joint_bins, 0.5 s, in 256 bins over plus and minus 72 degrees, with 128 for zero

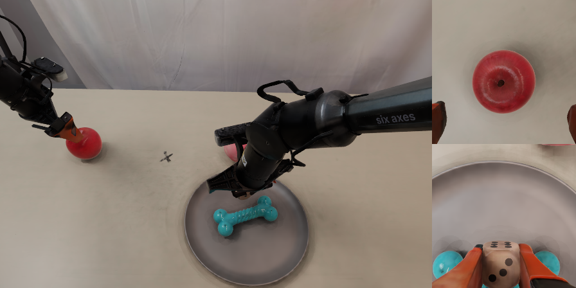R joints 43 104 -58 -8 34 30, 284 -73 66, 25 9 -96, 32 -95 0, 27. L joints 20 111 -76 -19 51 61, 409 334 119, 27 -21 -94, -61 -79 0, 100. Camera -16 -11 499, 70 -1 -71, 1 -100 2

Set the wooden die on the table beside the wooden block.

116 127 124 132 133 117 0 126 126 129 128 128 127 255
